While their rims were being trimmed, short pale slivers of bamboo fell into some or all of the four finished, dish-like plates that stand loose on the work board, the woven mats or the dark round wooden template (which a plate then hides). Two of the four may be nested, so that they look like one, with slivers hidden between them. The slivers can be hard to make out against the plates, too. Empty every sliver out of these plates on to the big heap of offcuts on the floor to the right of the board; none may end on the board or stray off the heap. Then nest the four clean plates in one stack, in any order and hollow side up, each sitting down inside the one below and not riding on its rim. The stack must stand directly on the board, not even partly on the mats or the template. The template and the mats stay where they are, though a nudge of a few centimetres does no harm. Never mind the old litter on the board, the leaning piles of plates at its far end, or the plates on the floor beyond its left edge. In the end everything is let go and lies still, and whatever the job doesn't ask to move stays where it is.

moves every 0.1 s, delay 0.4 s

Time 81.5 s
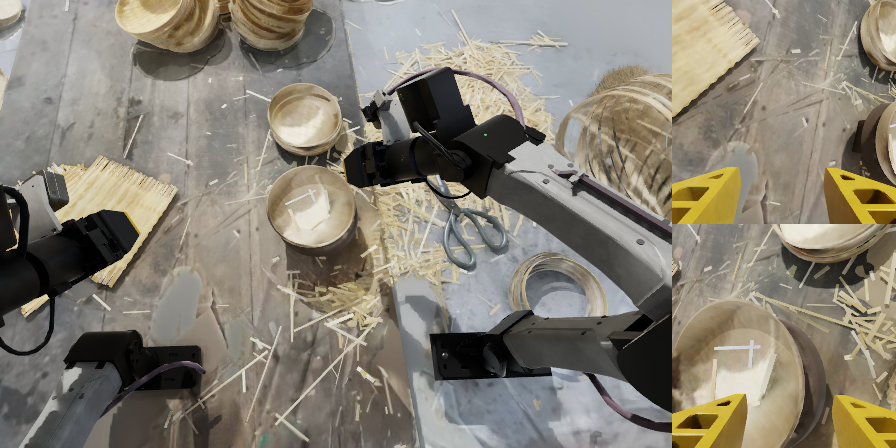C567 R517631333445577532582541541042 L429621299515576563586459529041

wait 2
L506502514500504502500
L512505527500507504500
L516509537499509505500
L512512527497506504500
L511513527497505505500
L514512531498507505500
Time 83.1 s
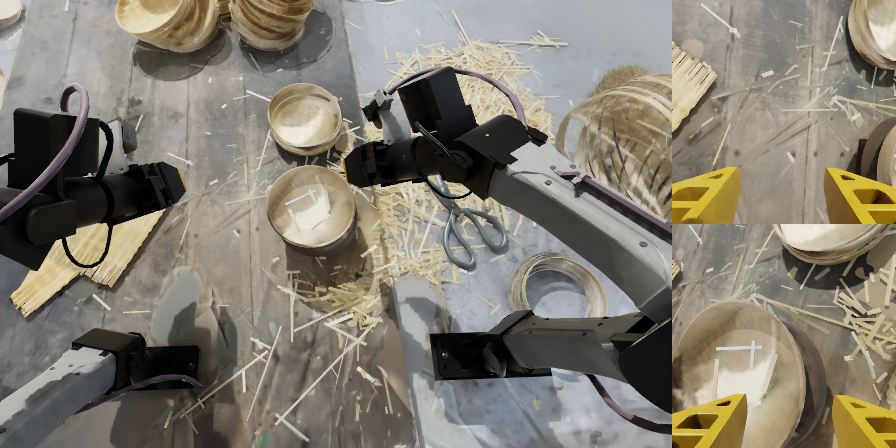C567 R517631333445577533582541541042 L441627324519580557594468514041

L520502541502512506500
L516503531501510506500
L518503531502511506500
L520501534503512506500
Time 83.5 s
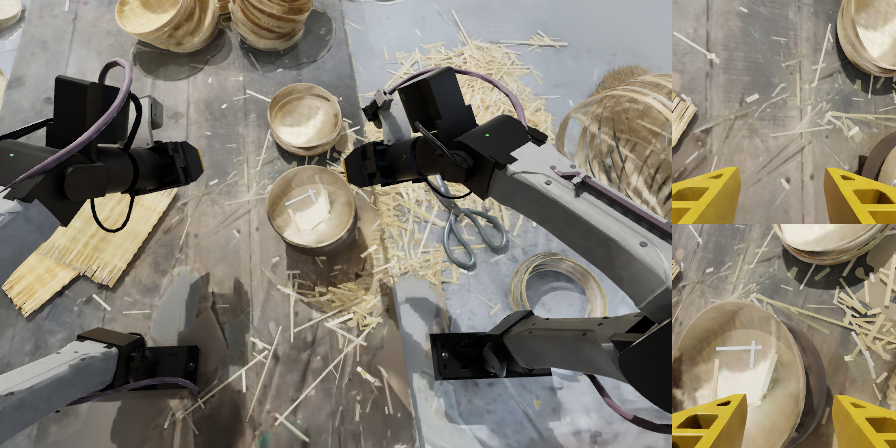C567 R517631333445577533582541541042 L445630333519581555596472507041

L522503541502513506500
L518504531501511506500
L519504531502511505495
L521503535502512505495
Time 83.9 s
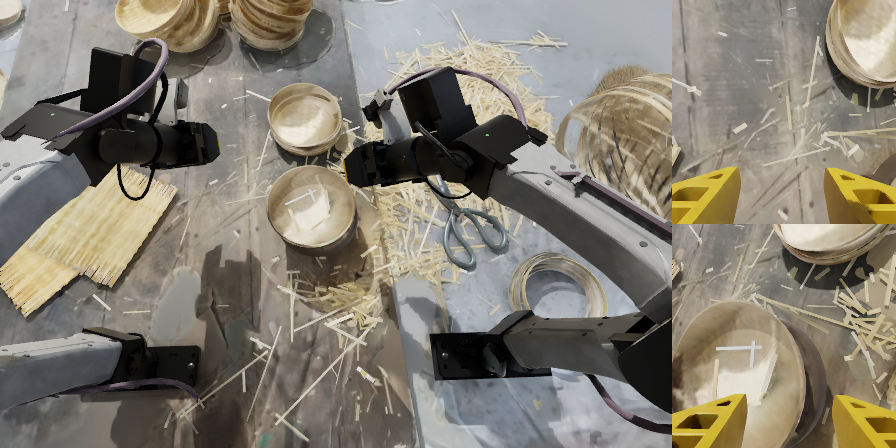C567 R517631333445577533582541541042 L449632344520583553597477499041

L524505541502513506500
L520506531501511505500
L520507529501512506495
L521506532500512506495
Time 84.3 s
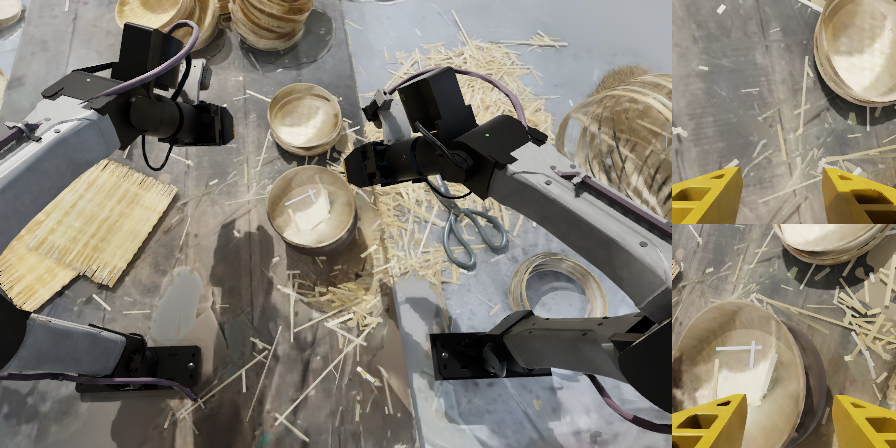C567 R517631333445577533582541541042 L454634355520584551598482490038

L524508538500513507492
L520510528500511506492
L520510528500512505492
L520508529500512506492
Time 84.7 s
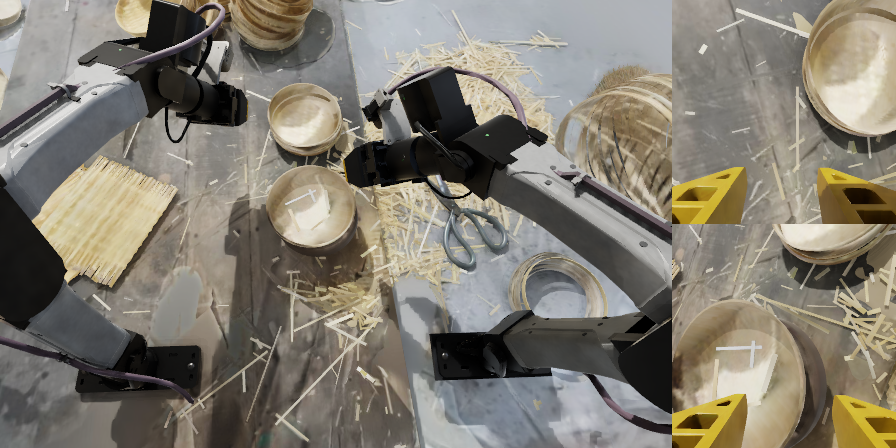C567 R517631333445577533582541541042 L459636366521584550597487481033

L522508533501512506492
L521511527500511505492
L516510517500509504493
L514508514500508503494
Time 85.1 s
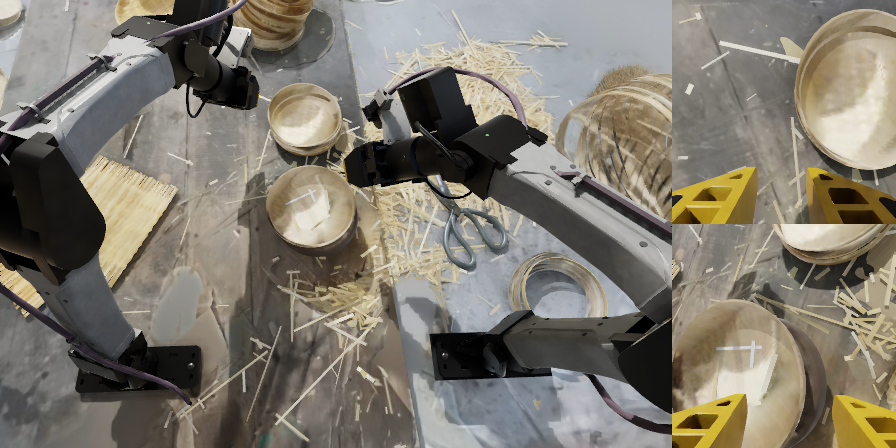C567 R517631333445577533582541541042 L464638377521586547596492472022

L513506513500507503495
L514507514500507503495
L513509511499506503495
L513510509499506503500
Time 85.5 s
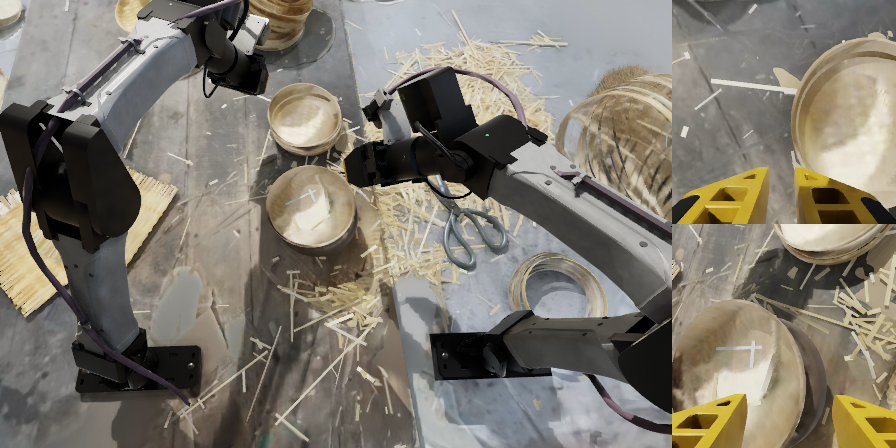C567 R517631333445577533582541541042 L468640386521587545593496464008

L513509508500506502500
L512508508500506502500
L512509507499505502506
L512509506499505502500
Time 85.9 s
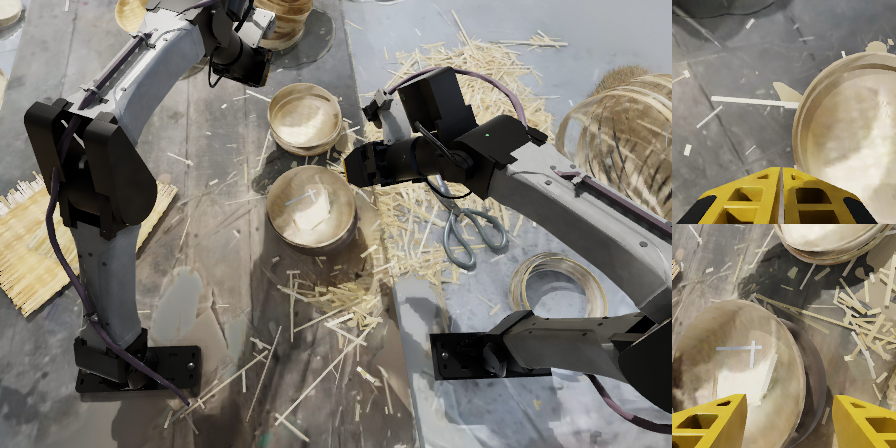C567 R517631333445577533582541541042 L470640390521587544592497461000

L511510503499504502500
L510509501500504502500
L509508500500503501500
L508507499499503501500
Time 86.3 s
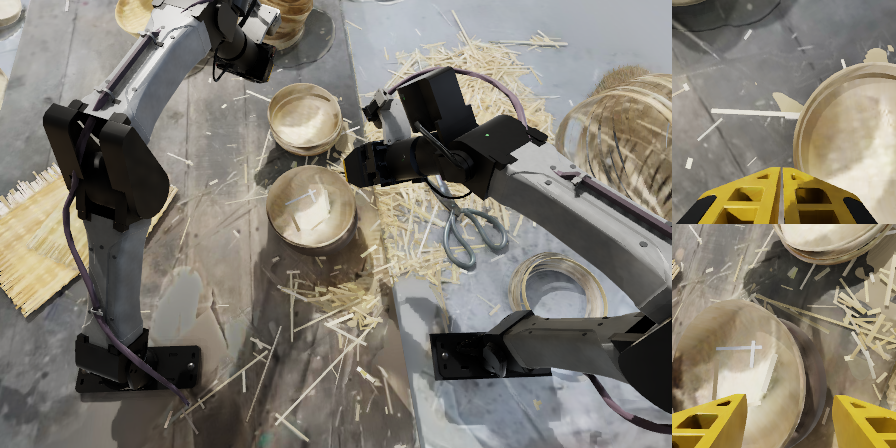C567 R517631333445577533582541541042 L471640393521587544591499459000

L508508499499503501500
L508507500499503501500
L507507499
L504506499
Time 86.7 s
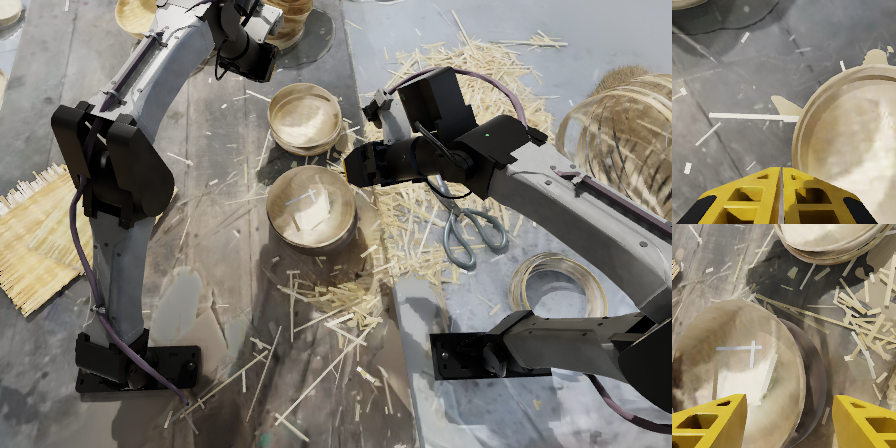C567 R517631333445577533582541541042 L472641393521587544591499458000

L501502499
hold
hold
hold
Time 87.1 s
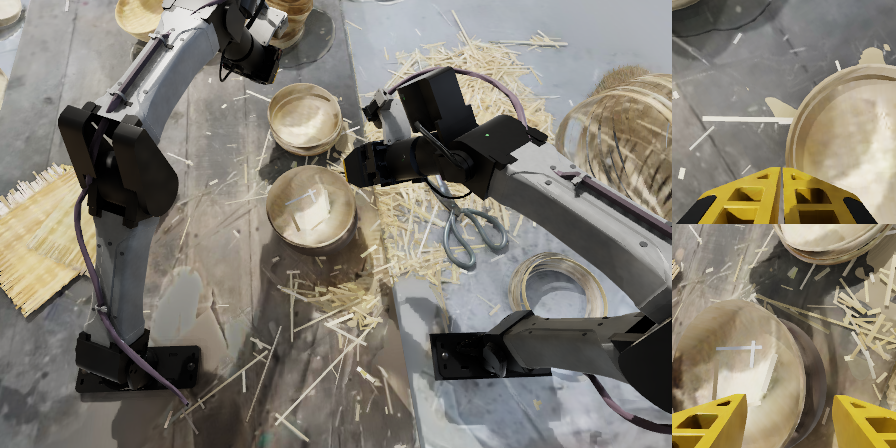C567 R517631333445577533582541541042 L474642393522588543590499456000

hold
R499506501 L500515501
R497512501 L501530501
R497519501 L501545498
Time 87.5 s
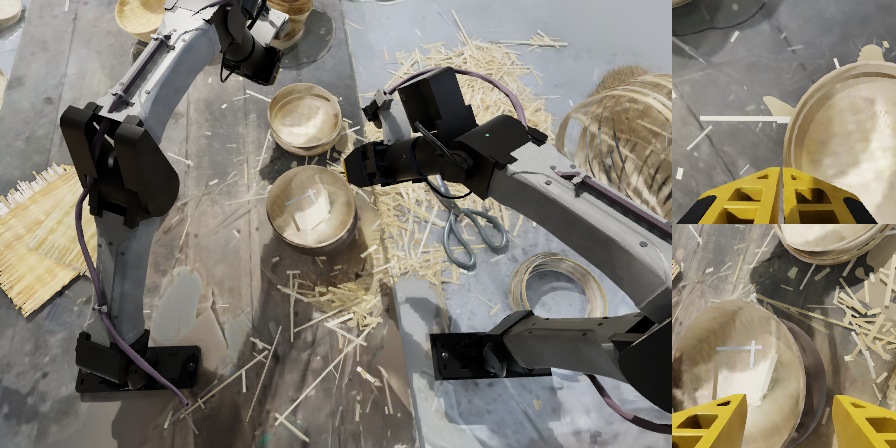C567 R517631333445577533582541541042 L474643393522588543590500456000

R496530498 L500536493
R495538499497500498500 L502522494
R493544496496500497500 L503514494
R492548494495501496500 L504512494
R496536494496501496495 L503506494
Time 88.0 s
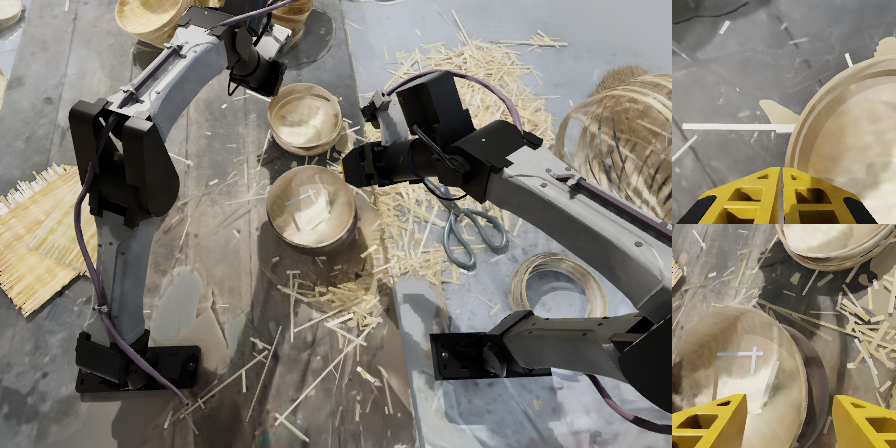C567 R516632334443575535580541543042 L474654394522588542590500455000

R501524496496502497495 L501500496
R503515500497502498492 L500496497
R502512500498501498492 L500496497
R502512500498501498492 L500496497
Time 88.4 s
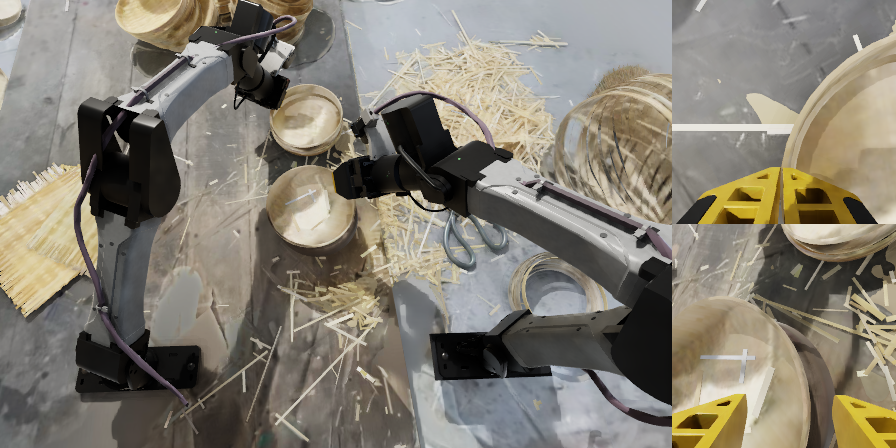C567 R512642333443575534580541544041 L475661394522588542589500455000

R502513500497501497492 L500496497
R502512499497501498492 L500494497
R502508499498500498492 L500491499
R501503499499500499494 L501488500
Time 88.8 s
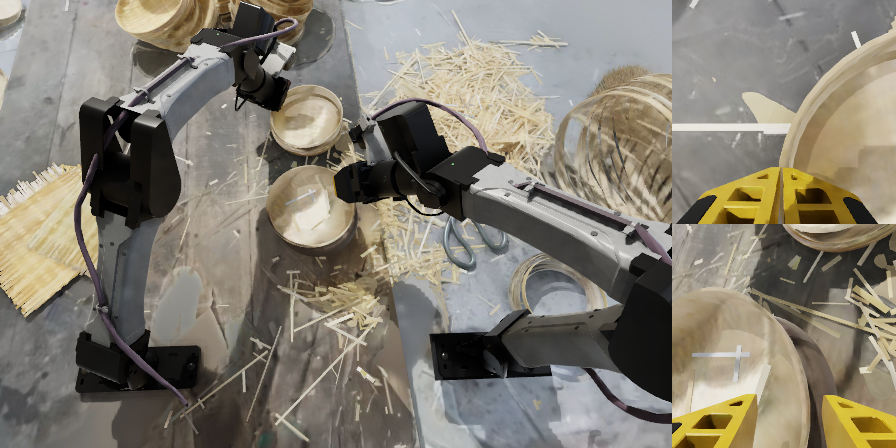C567 R512643332443575534580541543030 L475662393522588541589500455000

L501487501503499499500
L501490501
L500496501
hold
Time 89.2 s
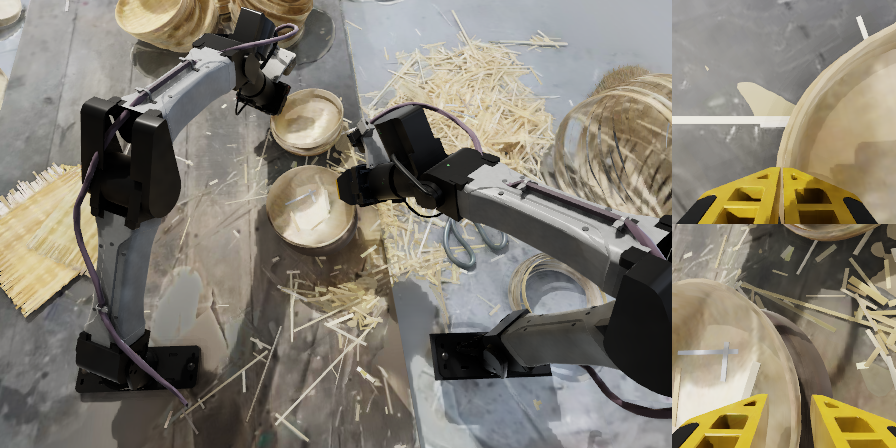C567 R512646332445577533581541541019 L475663392521589540589499455000

R500499500500500500495 L499504500
R500499500500500500495 L499504500
R500499501500500500494 L499503500
R500499501500500500495 L499503500
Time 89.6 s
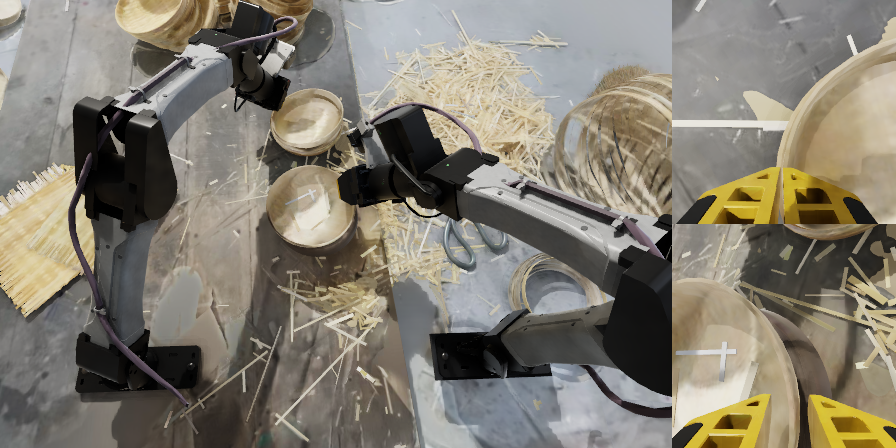C567 R512647332445577533581541541017 L475660393522588543590500456000

R500499501501500500495 L499503500
R500498501501500501495 L499503500
R500498501 L500503500
R500498501 L500503500
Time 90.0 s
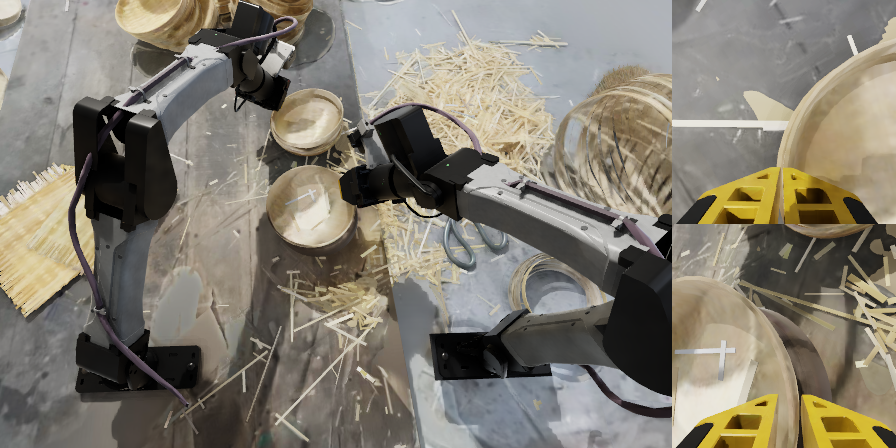C567 R513647332445577532582541541008 L475660393522588543590500456000

R500498501 L500503500
L500503500
R498487504503500502506 L501491503502500499500
R496476506506500504500 L502479507505500498500
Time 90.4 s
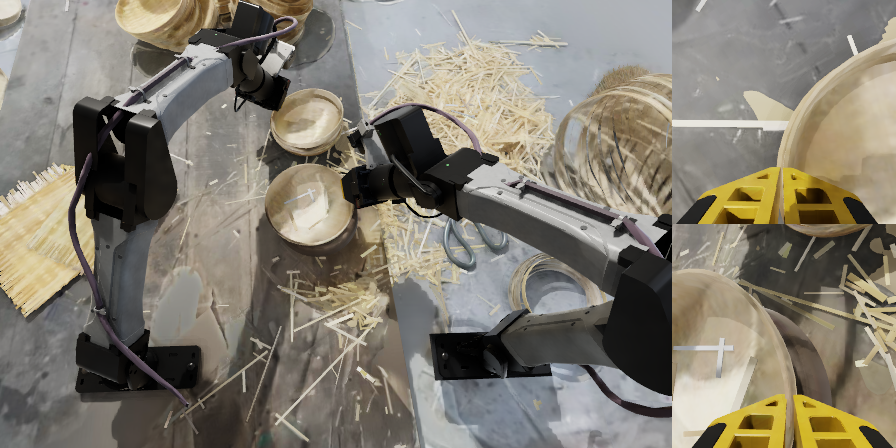C567 R513647332445577532582541541001 L475660393522588543590500456000

R496458505506500504500 L498462504504500498514
R497440504505500504500 L493445500502499497506
R497453504504500503500 L482442495502496492506
R497476503502500502500 L475447492503493486500
R501500499498500499500 L470460488500491484500
R501502499 L466474485497490482510
L468484480495490481510
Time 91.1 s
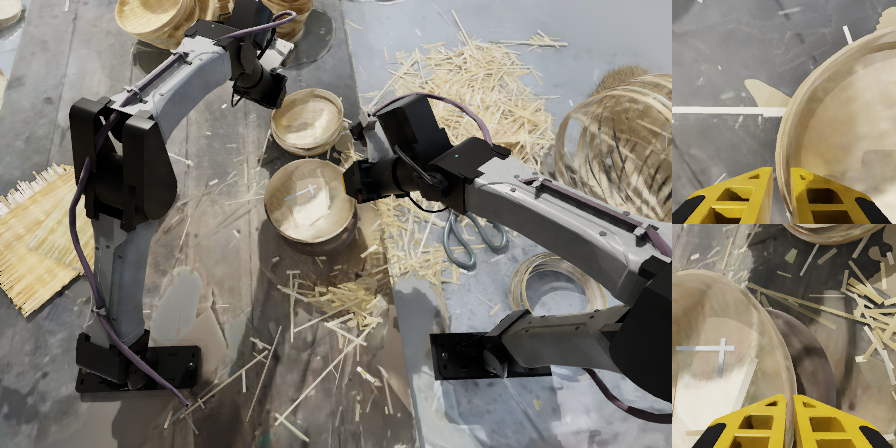C567 R513639332445577533582541541002 L475655391521589540590499456007

L477489481495493483500
L477484482495492482510
L477481482496492481510
R499499502 L480481484497493482505
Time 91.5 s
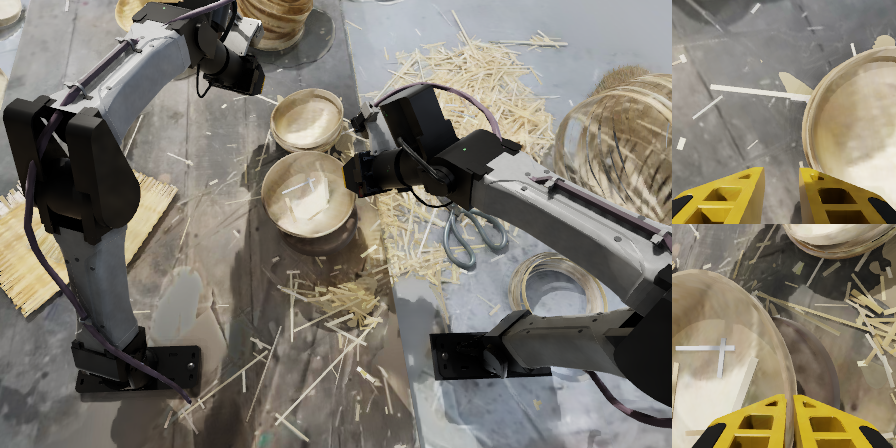C567 R513636332445577533581541542002 L464645388528586543593487466018

R499497502 L480481486498493483510
R498496502 L485483486498495485510
R499496502 L487485487498496486500
R499497502 L488485489499496488500
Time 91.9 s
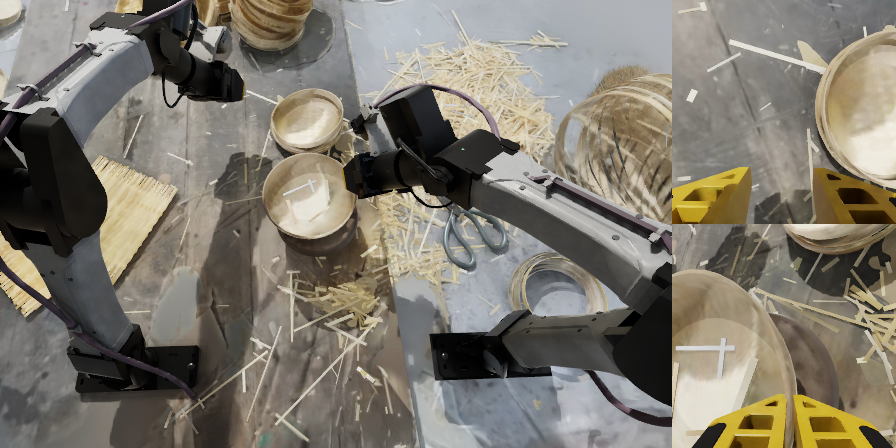C567 R513637332446577532582540541002 L454644382536584540593472477030

L491486491500497489500
L494486494501498491500
L497490496500499493500
L498494496500499494500
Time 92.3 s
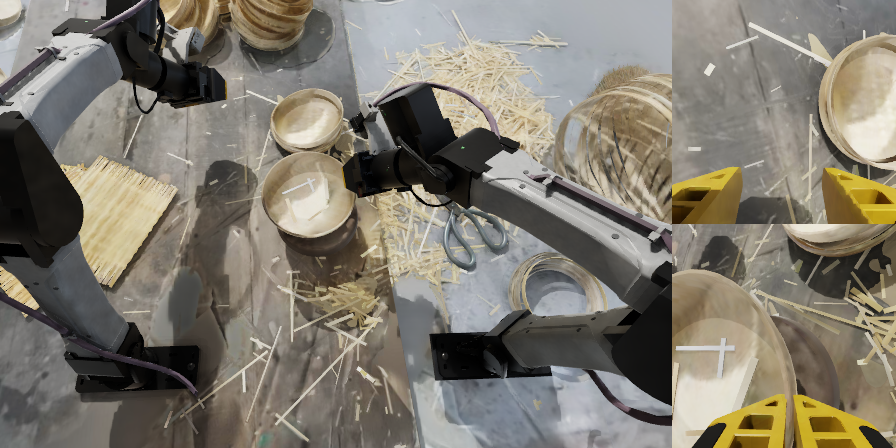C567 R513637332445577532582540541002 L448642378542582540591460486039

L497497496499499494500
L496499496499499495500
L496498498499499495500
L497497498499500496500
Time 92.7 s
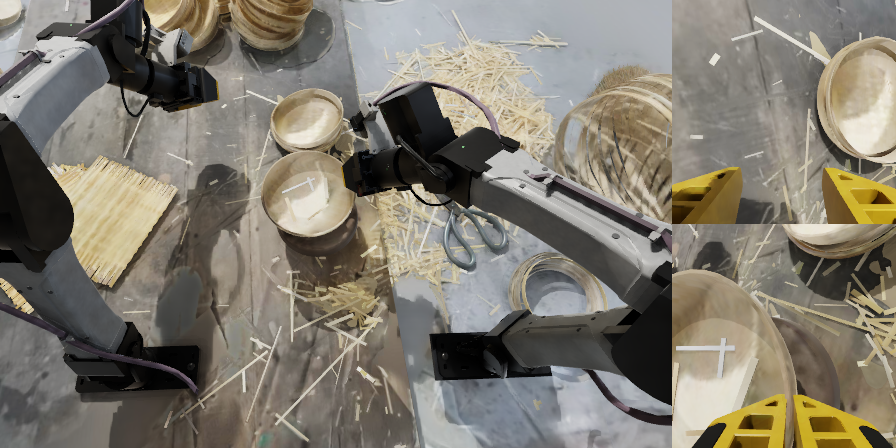C567 R512636332445577533582540541002 L445641376545580540589455490039

L498496499500500496500
L498496499500500496500
L499496499500501497500
L499496499500500497500
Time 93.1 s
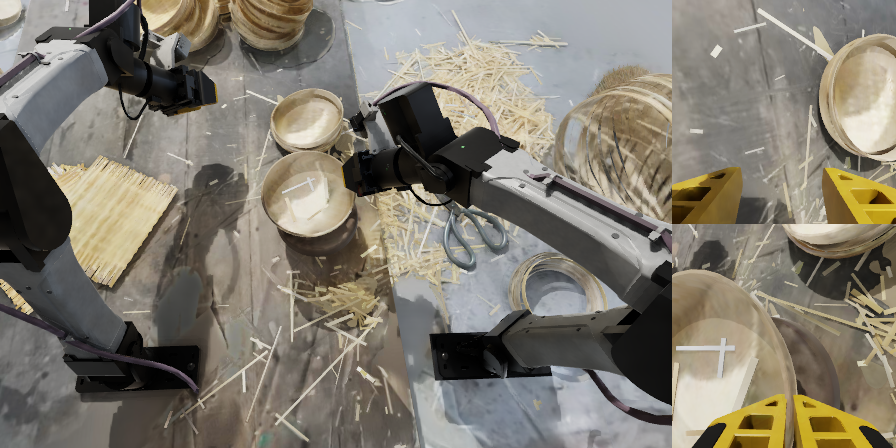C567 R512636332445577533582540541002 L445643375547580539588453492039

L499496499500500497500
L499497499
L499497499
L500498499
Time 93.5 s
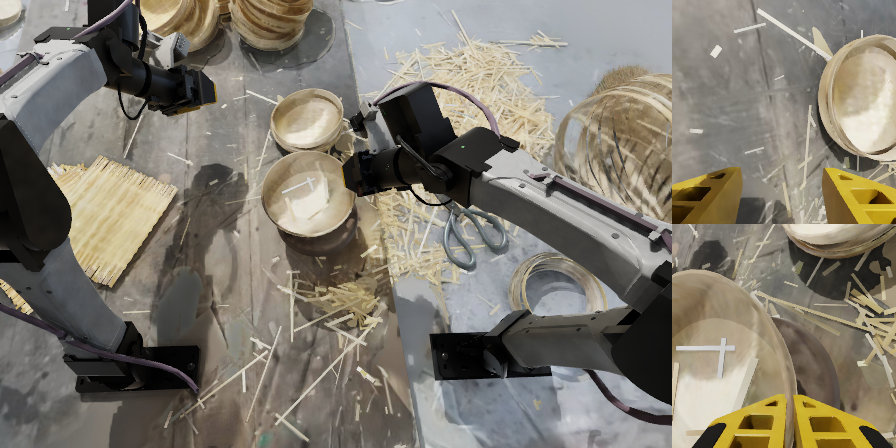C567 R512636332445577533582540541002 L444642375547579539587452492039

hold
hold
hold
R513499508501504499500 L514500502502503504519
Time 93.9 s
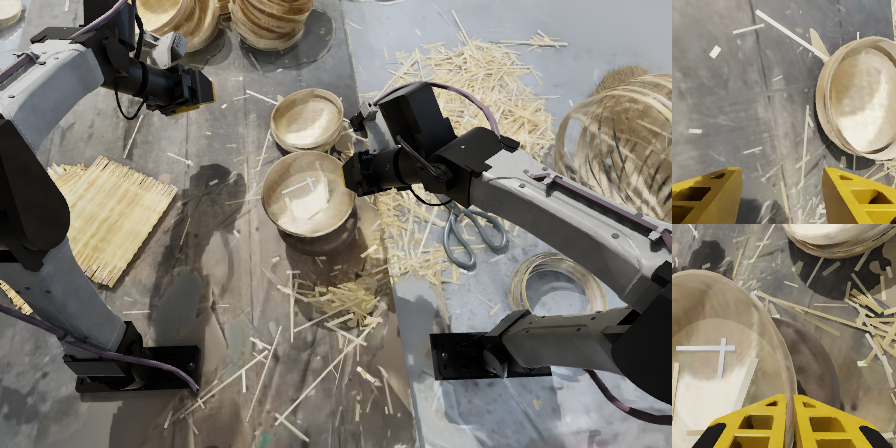C567 R512636332445577533582540541002 L444642375549578539586450492039

R525498517501507498500 L529501505503507508519
R535496523502510498500 L539502508505509512508
R524494517503507499500 L532500509505507510500
R524492517503506498500 L530503512505507512509
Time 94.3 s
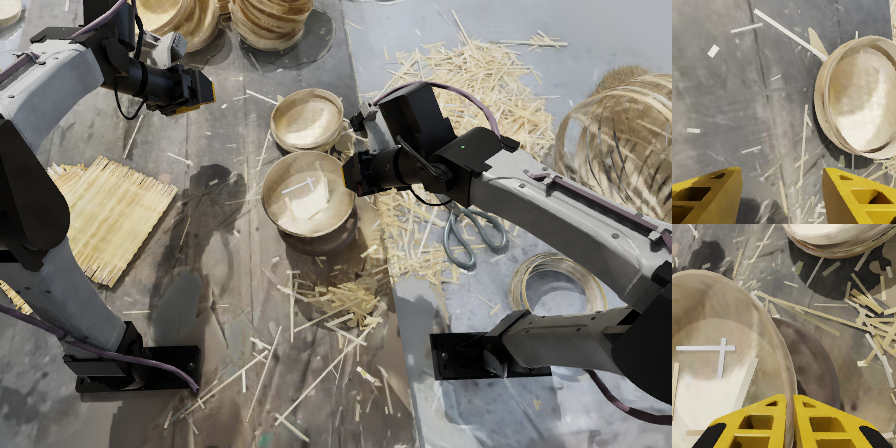C567 R513637332445577533582540541002 L444642375549578539586450492044

R529491519504507498500 L531506515505507514509
R535490524504509498500 L536509517506508516500
R524492516504506498500 L529512512504507513500
R524492516504505498500 L528514511503507513500
